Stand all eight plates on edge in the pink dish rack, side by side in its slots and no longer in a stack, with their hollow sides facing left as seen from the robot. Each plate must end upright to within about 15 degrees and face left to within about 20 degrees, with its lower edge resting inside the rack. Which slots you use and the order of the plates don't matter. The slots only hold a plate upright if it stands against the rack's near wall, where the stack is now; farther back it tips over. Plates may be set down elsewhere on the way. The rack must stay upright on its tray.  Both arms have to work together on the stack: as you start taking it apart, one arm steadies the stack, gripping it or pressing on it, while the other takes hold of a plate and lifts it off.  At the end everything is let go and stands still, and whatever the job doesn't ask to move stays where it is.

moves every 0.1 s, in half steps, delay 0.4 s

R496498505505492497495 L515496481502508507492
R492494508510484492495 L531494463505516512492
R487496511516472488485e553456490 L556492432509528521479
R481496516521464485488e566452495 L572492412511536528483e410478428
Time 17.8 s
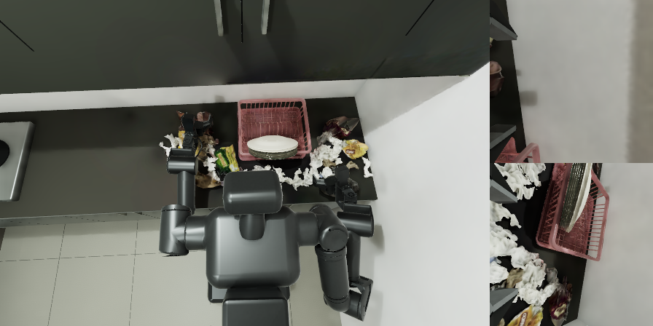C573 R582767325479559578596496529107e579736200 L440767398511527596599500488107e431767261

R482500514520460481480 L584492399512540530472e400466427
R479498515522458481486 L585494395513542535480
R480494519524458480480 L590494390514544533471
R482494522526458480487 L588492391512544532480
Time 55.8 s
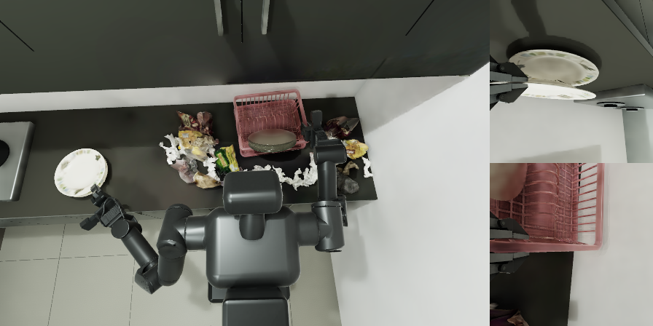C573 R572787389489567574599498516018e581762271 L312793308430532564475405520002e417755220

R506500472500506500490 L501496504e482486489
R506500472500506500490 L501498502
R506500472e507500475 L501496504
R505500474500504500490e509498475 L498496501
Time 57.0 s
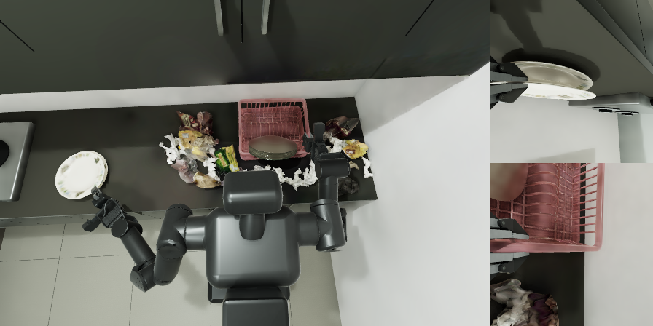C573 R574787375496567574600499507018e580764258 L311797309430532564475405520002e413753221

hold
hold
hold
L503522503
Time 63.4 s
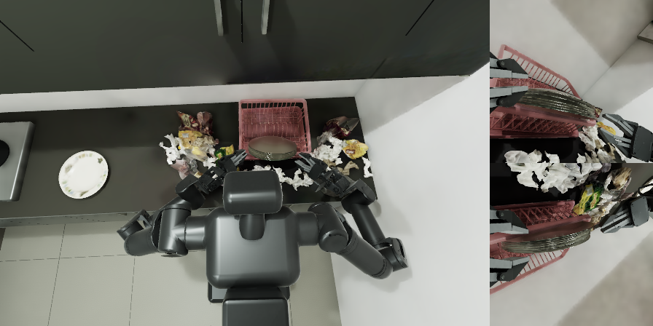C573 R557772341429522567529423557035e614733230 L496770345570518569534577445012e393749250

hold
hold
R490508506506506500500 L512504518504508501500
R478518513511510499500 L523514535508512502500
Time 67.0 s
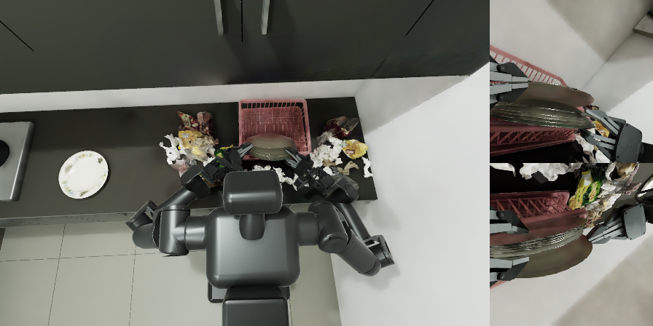C573 R543773346432520571531420552034e608741231 L500760356574518565536572440002e398753259

R540512490501498498500 L403466521472476459498
R540512490 L398486516471476461498
R540512490501498498500 L389504513469474460498
R536510489 L387508510471472461498
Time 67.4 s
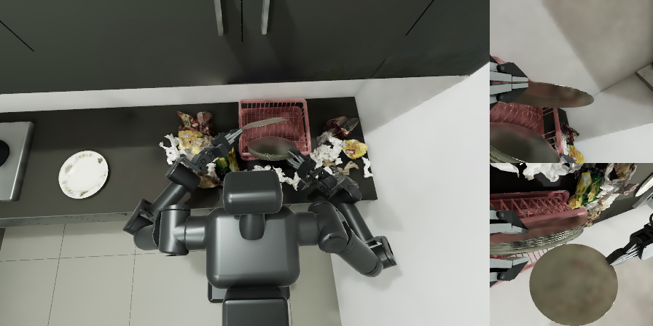C573 R547772345431518570531420551034e610739231 L485742364571513570559543432002e398753256

R522508494501498498488 L386516508472470459498
R509506496501498498488 L384518506474470460498e549520449
R502504499499500498491 L382522501474470460498
L383522497476468458498
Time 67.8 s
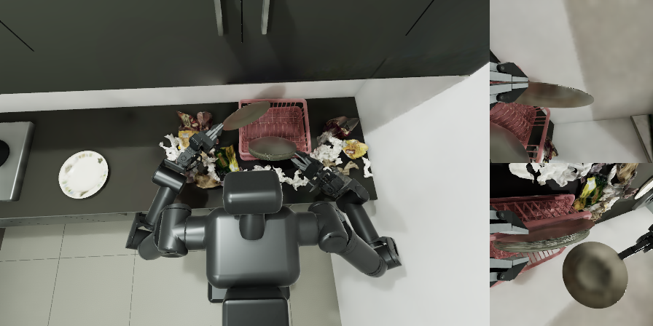C573 R554773343430517570530419550034e612737231 L465741366561511578578509438002e402755245

L380528492478466459498
R501504498 L381530486480466459498
R500504500 L380534477482464460498
L381536473484464458498
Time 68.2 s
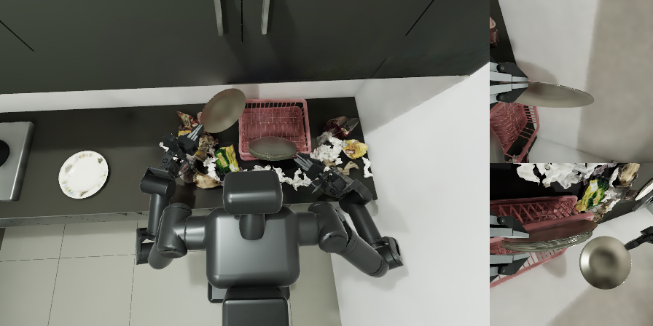C573 R556773343430518570530419550022e613736231 L442746367547511587586474456002e411758236

L382542468484462458498e517492459
L381544465486462461498e505486458
L382554461485464463498
L382554463486462461498
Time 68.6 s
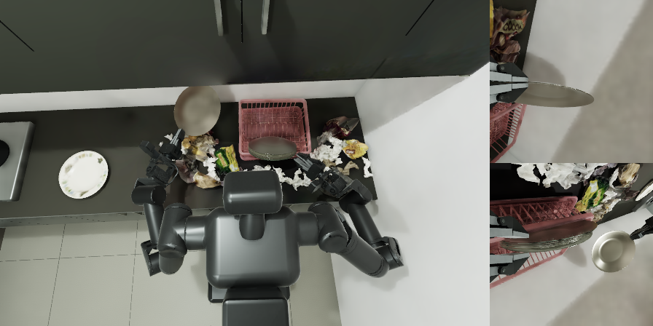C573 R556774343430518569529419551022e613736231 L420753363529512595581445482002e419760230

L380554469486462459498e495492486
L378554475487464457498e477490494
L374566482486468459498
L372568492486470459498
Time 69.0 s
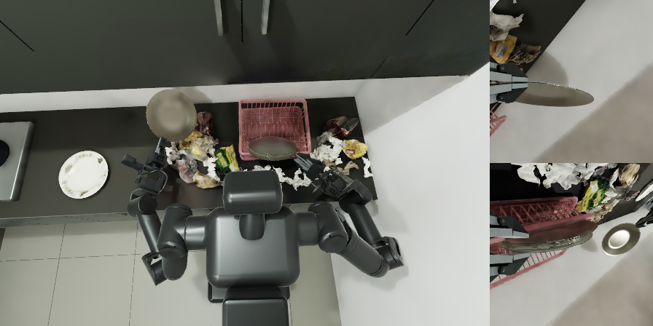C573 R556774342430518569529419551022e613736231 L396763356508517598563423509002e422759225

L371566508488472459498
L374566519490476462498e436494559
L390570524491480464498e435488561
L401576520492482469498
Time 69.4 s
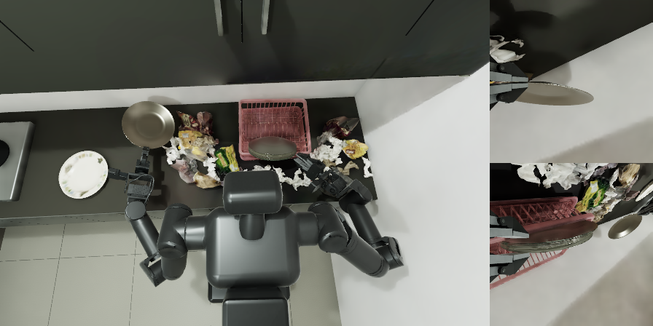C573 R556774343430518569529419551022e613736231 L372777352491528596532410529002e418758228

L444570516497490482498
L476558510500496494498
L498532506
L499508504
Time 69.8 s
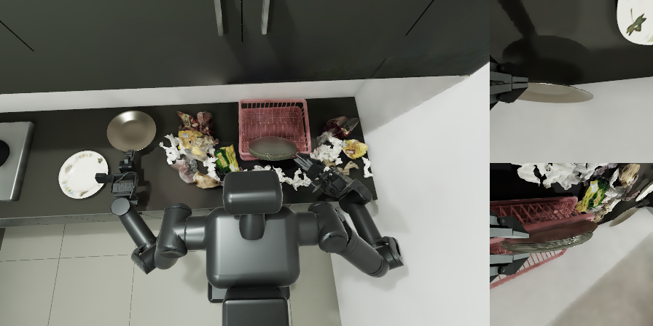C573 R556774343430518569529419551022e613736231 L350793355486539591503408540002e409758237

L499494504
L498494501
L498494501
L498494501
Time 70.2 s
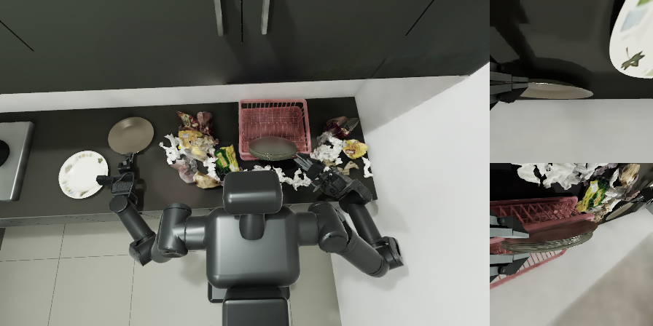C573 R556774343430518569529419551022e613736231 L347801356485540591499408540002e406757243

L499496502
L499496502
L499496502
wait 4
L498508499508500500498
L498516499516502500498
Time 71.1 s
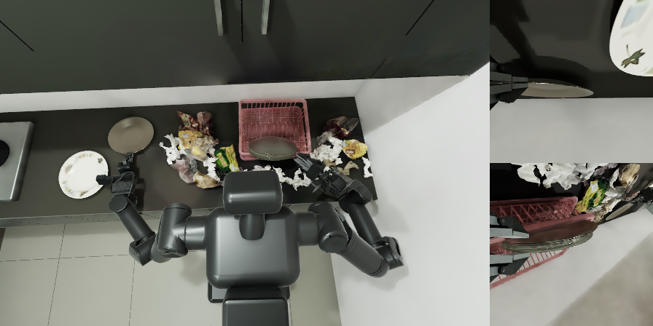C573 R556774343430518569529419551022e613736231 L347801356485539591500408540002e406757243

L499532498515502498498
L499534498515502498498
L500528500509500498498
L502526501
L502518499
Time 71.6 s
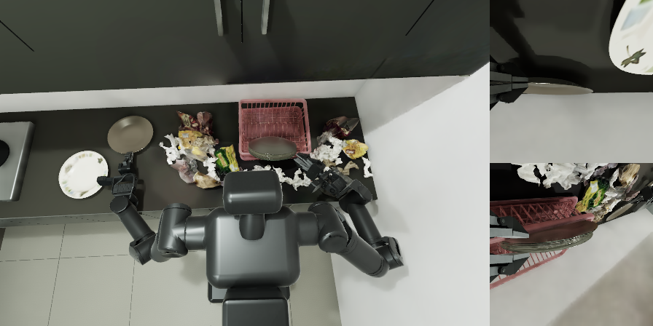C573 R556774343430518569529419551022e613736231 L347802356486530594500405530003e405757244

L503512497
L503508497
L503508497
L503508497
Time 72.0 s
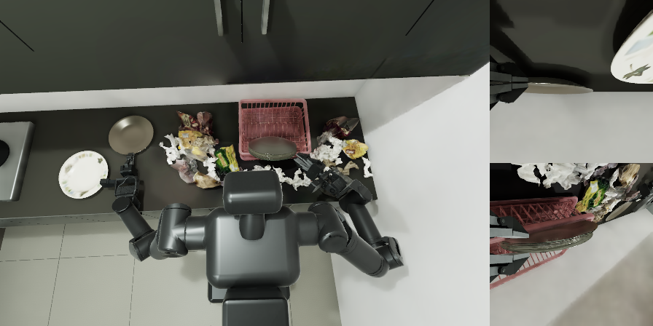C573 R556774343430518569529419551022e613736231 L346806356486525596499403526003e404757246

L501508496
L501508496
L502508499
L501506498
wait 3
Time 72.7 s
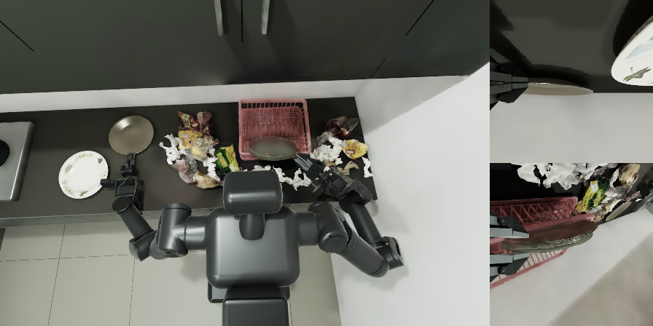C573 R556774343430518569529419551022e613736231 L347806356486526596499404526003e404757247

hold
L500500500500500500514
L500502500500500500510
L505494474500500500508
L507486450
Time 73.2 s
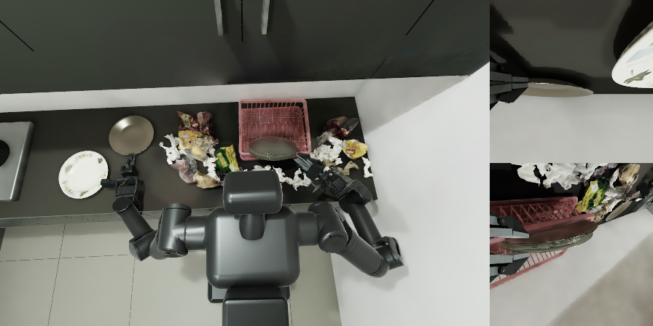C573 R556774343430518569529419551022e613736231 L347807356486526595499404527002e405757246

L537456448499504512500
L567426460499510525500
L593402478502514532500
L598398483501514535500
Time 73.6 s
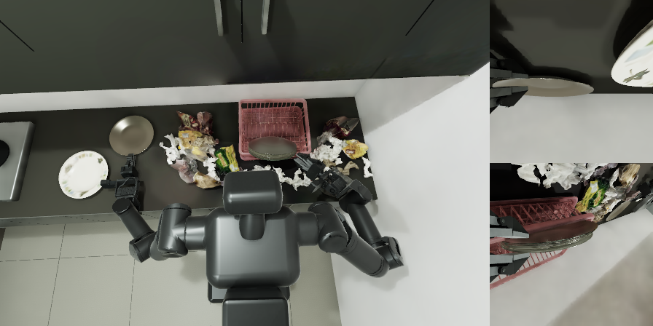C573 R556774343430518569529419551022e613736231 L347805352486526596499404526012e407757241

L609396497504520538500
L613400504505524541500
L620414514507528543500e494472453
L622426523511532544500e479470463
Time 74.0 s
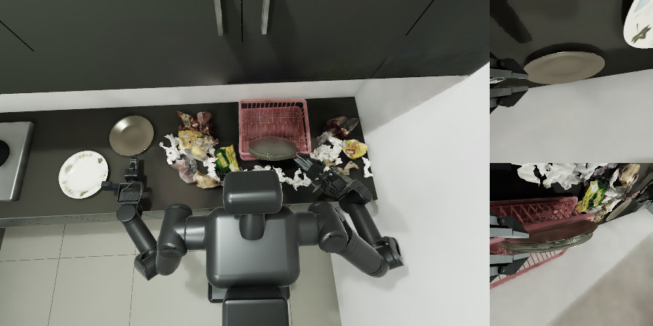C573 R556774343430518569529419551022e613736231 L363788348489524596522406526012e414757227

L625442528511538544500
L620448533511538542500
L615452536514538541500
L614458538516538542500
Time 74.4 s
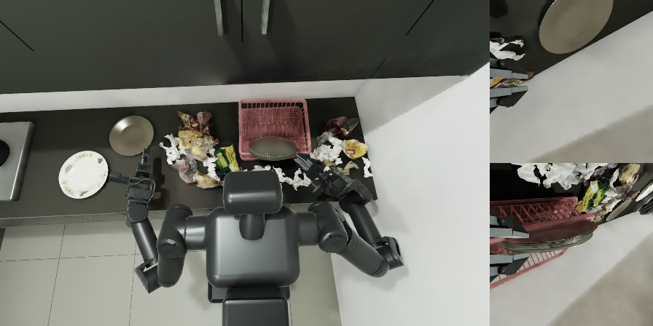C573 R556774343430518569529419551022e613736231 L386770351501517599554417514012e417754219

L613464533516536542500
L614466529517536542500
L614474521519534543500
L617480513522532541500
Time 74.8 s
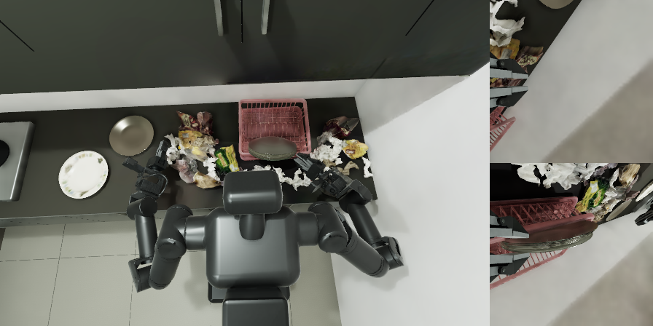C573 R556774343430518569529419551022e613736231 L408762357522513597578438490012e410751220

L619488504524530542500
L619492497526530542500
L619500489526528542500
L617506482528526541500
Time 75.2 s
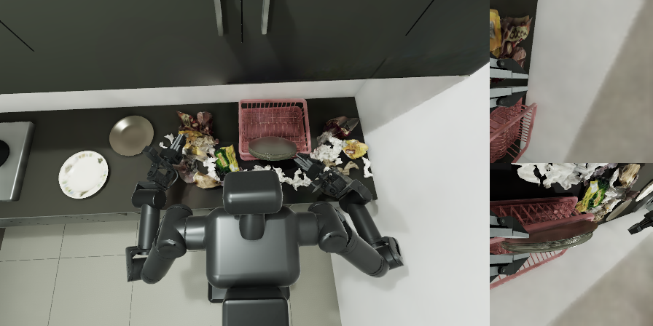C573 R556774343430518569529419551022e613736231 L430757362540511591588468465012e404751225

L617512474531524540500e502508517
L614518471530522541500e503510519
L612522471531520540500
L612520471531522540500
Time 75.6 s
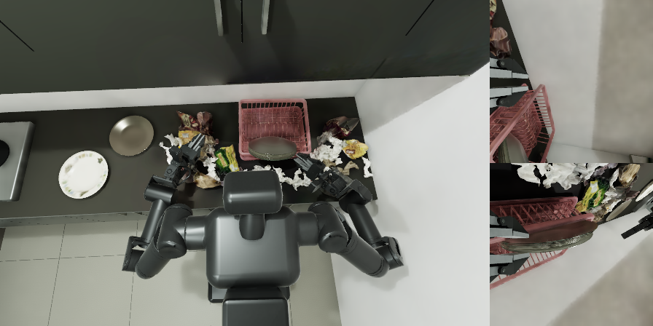C573 R556774343430518569529419551022e613736231 L453758360553510584584506446012e401751230

L608526468531522540500
L604524468533522540500
L591534469529522539500
L580536472529520539500
